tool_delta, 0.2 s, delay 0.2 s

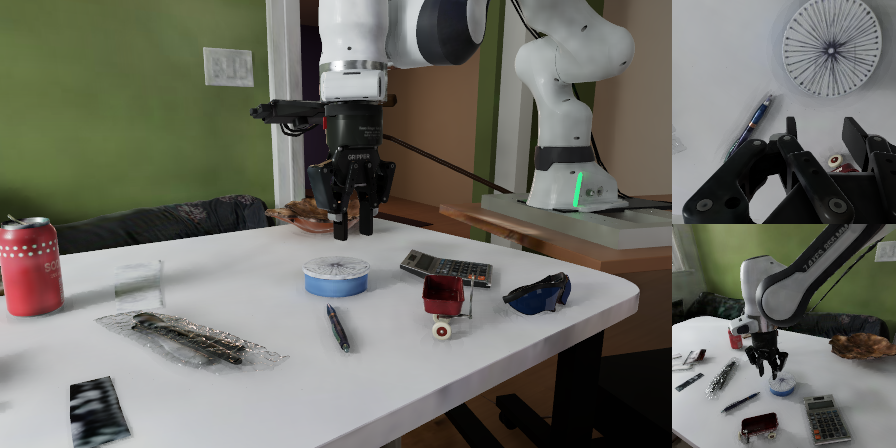R 23 137 631, 0 100 -1, 76 1 65, 45. Camera 239, 0 20 98, 100 0 0

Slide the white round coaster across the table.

R507514496499500497501
